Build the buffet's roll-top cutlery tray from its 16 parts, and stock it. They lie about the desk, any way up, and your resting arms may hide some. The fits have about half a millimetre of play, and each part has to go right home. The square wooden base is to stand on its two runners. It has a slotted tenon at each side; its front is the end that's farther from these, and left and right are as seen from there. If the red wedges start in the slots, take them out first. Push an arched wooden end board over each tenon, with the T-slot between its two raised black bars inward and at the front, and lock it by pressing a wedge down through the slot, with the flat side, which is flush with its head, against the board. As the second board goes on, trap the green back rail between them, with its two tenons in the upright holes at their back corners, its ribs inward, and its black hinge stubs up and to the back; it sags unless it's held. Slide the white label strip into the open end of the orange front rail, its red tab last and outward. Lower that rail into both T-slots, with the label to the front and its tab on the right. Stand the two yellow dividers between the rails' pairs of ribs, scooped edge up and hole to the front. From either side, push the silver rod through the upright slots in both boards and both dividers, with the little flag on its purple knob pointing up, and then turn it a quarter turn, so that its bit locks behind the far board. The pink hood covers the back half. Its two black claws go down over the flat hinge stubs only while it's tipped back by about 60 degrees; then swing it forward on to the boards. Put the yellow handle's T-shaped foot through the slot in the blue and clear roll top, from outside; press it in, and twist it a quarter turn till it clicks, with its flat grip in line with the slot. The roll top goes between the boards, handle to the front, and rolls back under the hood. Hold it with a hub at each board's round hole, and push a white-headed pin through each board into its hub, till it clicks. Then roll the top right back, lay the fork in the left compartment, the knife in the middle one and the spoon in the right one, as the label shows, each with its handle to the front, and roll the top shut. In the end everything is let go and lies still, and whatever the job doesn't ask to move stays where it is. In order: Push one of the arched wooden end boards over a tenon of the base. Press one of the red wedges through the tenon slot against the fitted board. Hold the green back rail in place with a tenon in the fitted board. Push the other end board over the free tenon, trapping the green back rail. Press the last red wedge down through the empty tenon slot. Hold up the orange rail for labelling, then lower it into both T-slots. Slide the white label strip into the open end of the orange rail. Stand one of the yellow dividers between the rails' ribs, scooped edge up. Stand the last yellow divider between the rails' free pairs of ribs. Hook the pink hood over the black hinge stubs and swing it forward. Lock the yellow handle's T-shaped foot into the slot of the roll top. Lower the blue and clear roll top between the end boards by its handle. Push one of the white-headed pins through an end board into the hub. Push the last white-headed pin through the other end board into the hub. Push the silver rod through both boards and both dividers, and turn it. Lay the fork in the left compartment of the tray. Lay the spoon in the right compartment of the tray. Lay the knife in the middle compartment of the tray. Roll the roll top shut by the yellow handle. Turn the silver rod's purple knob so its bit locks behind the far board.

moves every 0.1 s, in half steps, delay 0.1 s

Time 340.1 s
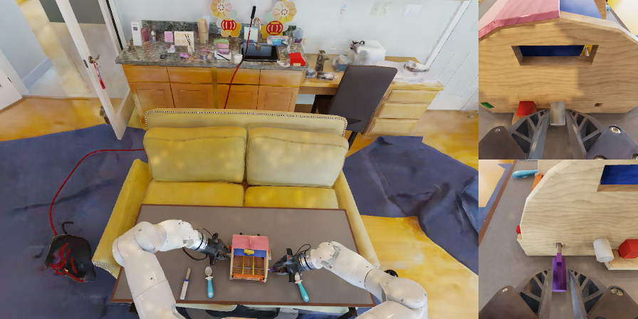C547 R548804353431572504506501600015e625700296 L495801369572569498496501400015e427683331

R486498501
R482498501
R478498501
R474498501
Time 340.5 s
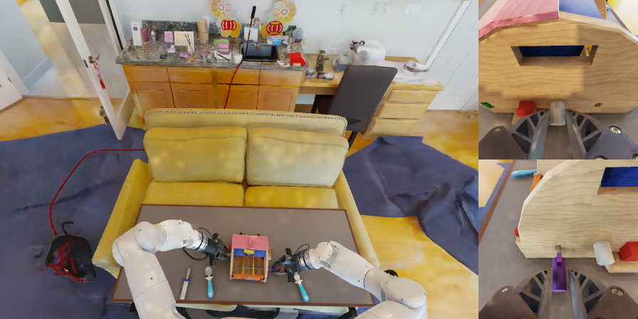C547 R547804353431572504506501600015e625701296 L495801369572569498496501400015e427683331

R472498501
R472498501 L504500496
R472498501 L504500496
R474498501 L504500496
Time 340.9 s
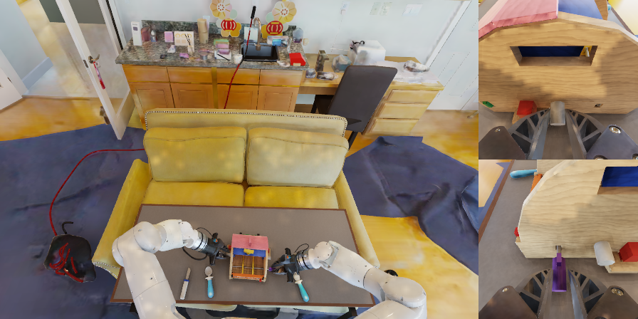C547 R547804354431573504507501600015e625701297 L495801370572569498496501400015e427683331

R474498501 L504500496
R474498501 L504500494
R478498499 L504500494
R484496499 L504500494
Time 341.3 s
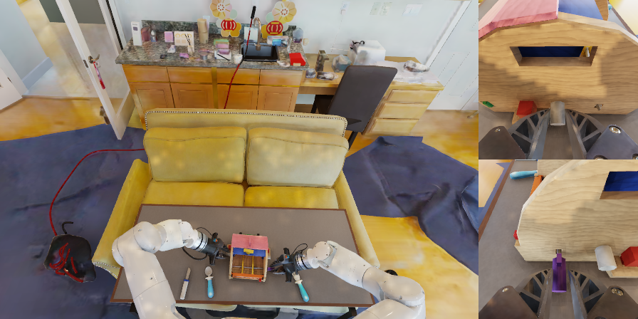C547 R545804354431572504506501600015e624701297 L495801370572570498496501400015e427683331

R484496499 L504500494
R486496499 L504500494
R488496499 L504500494
R488498499 L504500494
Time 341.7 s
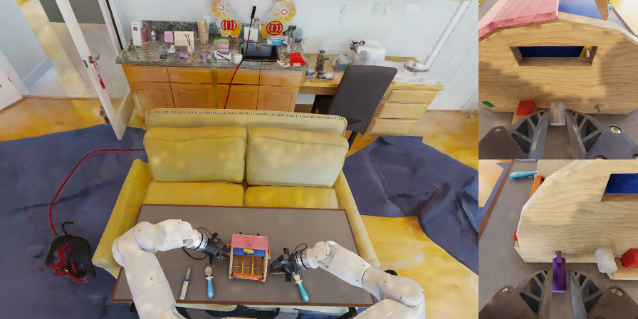C547 R545804354431572504506501600015e624701297 L495801370572570498496501400015e427683331

R488498499 L504500494
R492498498 L504500494
R492498498 L504500494
R492498498 L504500494
R494498498 L504500494
R494498498 L504500494
R494498498 L504500494
R494498498 L504500494
R494498498 L504500494
R494498498 L504500494
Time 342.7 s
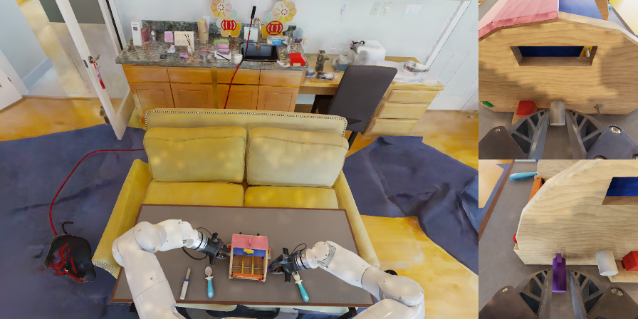C547 R544804354431572504506500600015e624701298 L495801370572570498496501400015e427683331

L504500494
L504500494
L504500494
R502500500500500498514 L502500496
R502500500500500498510 L500500498
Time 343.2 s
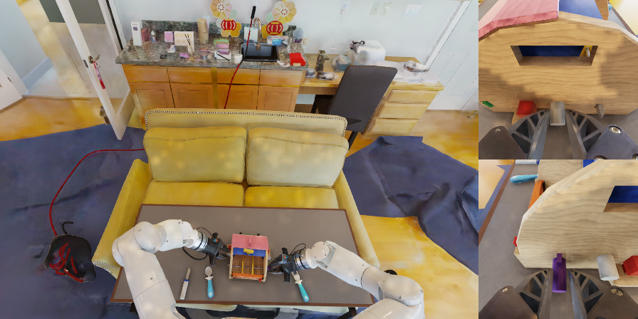C547 R543804354430571504506500600015e624701298 L495801370572570498496501400015e427683331

R490484498500500498507
R486472501
R488474503
R498488494
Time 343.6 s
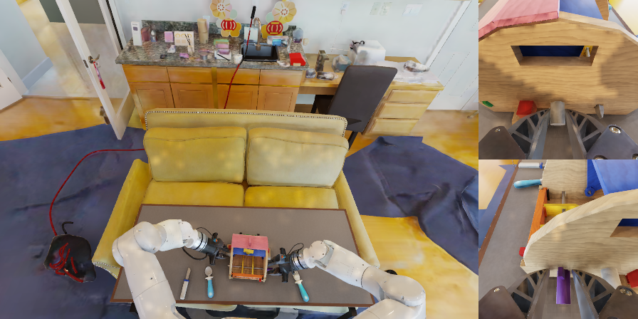C547 R540801352430572503505501600024e624700297 L495801370572569498496501400015e427684331

R505496486
R507500484
R507504486
R508504494
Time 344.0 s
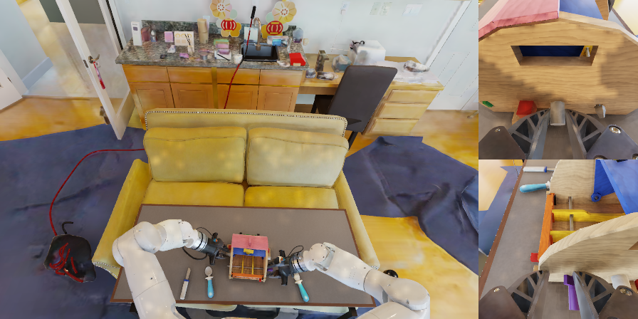C547 R539799349430572503505501600024e626699295 L495801370572569498496501400015e427684331

R508508496
R508512496
R508512496
R508514498
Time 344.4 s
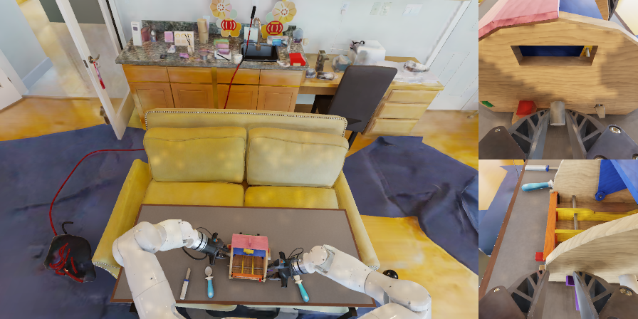C547 R538800347430572503505501600024e626699294 L495801370572569498496501400015e427684331

R508514500
R508514500
R508512504
R508510504
